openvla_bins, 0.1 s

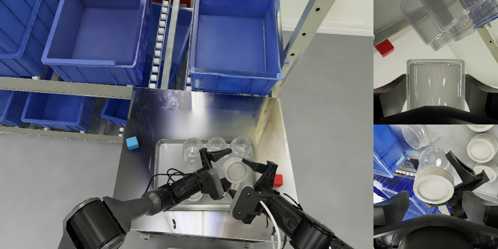R 147 144 617, -39 -30 87, -36 92 16, 85. L 136 122 711, 87 -37 32, -33 -93 -17, 74. Camera 819, 1 -48 -88

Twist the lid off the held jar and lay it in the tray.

128 128 128 127 129 128 255 128 128 128 128 128 128 170
